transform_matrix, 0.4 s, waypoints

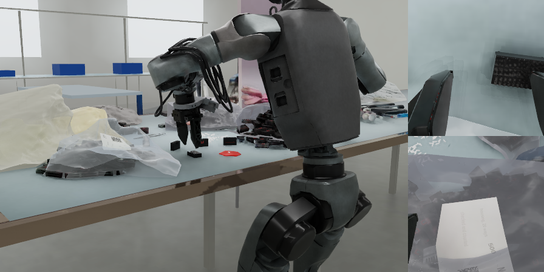R 243 -272 184, 73 33 -60, 40 -92 -2, 82. L 236 127 33, 0 -15 -99, -100 2 -1, 47. Camera -640 752 242, 78 -60 -18, -61 -79 0
right matrix: 0.557 0.399 0.728 0.243 0.222 -0.917 0.332 -0.272 0.800 -0.024 -0.599 0.184; gripper: 0.082
left matrix: -0.017 -1.000 0.003 0.236 -0.988 0.016 -0.151 0.127 0.151 -0.006 -0.989 0.033; gripper: 0.047

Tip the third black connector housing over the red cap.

right matrix: 0.557 0.399 0.729 0.243 0.222 -0.917 0.332 -0.272 0.801 -0.023 -0.599 0.185
left matrix: 0.309 -0.934 0.179 0.302 -0.819 -0.357 -0.449 0.124 0.483 -0.008 -0.876 0.042; gripper: 0.048
